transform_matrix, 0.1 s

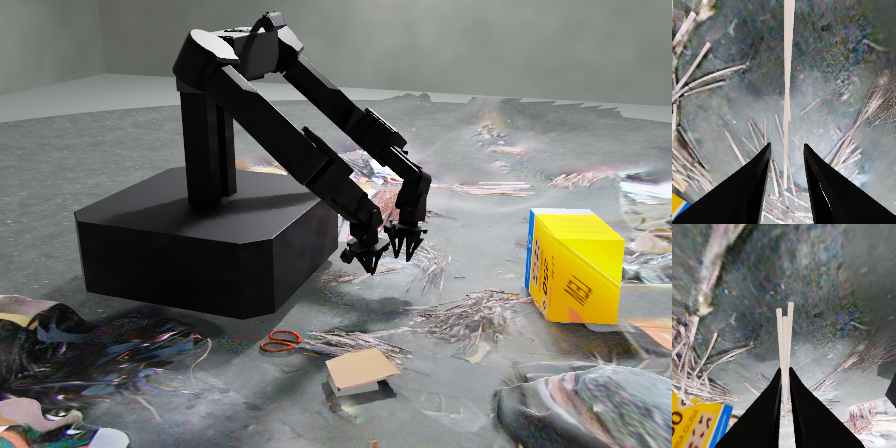R 391 -51 119, 6 15 -99, -94 34 0, 9. L 442 91 112, -8 -20 -98, -94 33 1, 36. Camera 901 -1732 893, -32 88 -34, 94 34 0
right matrix: -0.337 -0.939 0.060 0.391 -0.927 0.343 0.153 -0.051 -0.164 -0.004 -0.986 0.119; gripper: 0.009
left matrix: -0.322 -0.944 -0.077 0.442 -0.922 0.331 -0.199 0.091 0.213 0.007 -0.977 0.112; gripper: 0.036

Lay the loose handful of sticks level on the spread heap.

right gripper: 0.000
left matrix: -0.324 -0.943 -0.071 0.443 -0.923 0.332 -0.194 0.092 0.207 0.003 -0.978 0.112; gripper: 0.000
